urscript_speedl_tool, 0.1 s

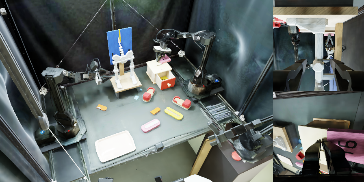R 160 1029 1294, -35 92 -15, 85 38 35, 0. L -189 981 1076, 91 21 35, -35 0 94, 44. Camera 1153, 0 73 68, 100 0 0

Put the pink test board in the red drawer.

speedl(in_tool([-0.006, -0.018, -0.047, 0.02, -0.01, -0.02]), a=5) # right
rq_move(255) # right
speedl(in_tool([0.000, 0.000, 0.000, 0.00, 0.00, 0.00]), a=5) # left
rq_move(75) # left
